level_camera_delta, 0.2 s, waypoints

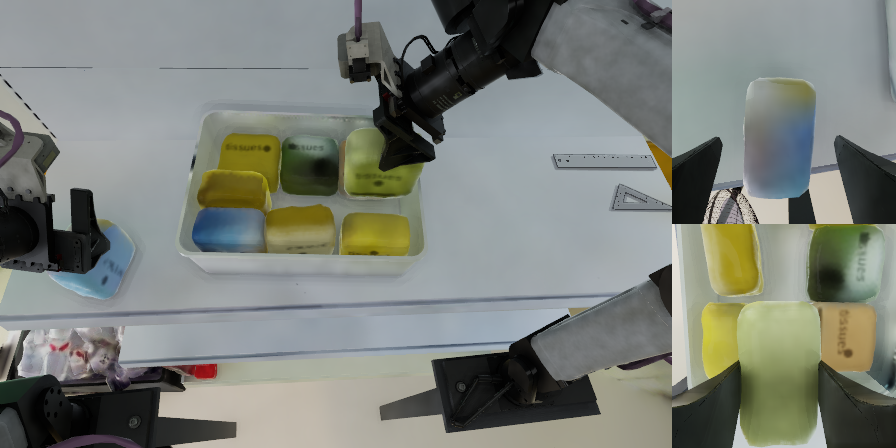R 84 410 335, -64 77 0, -1 -1 100, 52. L -337 499 231, 7 74 67, 99 1 -12, 87. Camera 618, 5 88 47, 100 -5 0

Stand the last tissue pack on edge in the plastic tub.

R497503499497500500488 L500527497498502499501
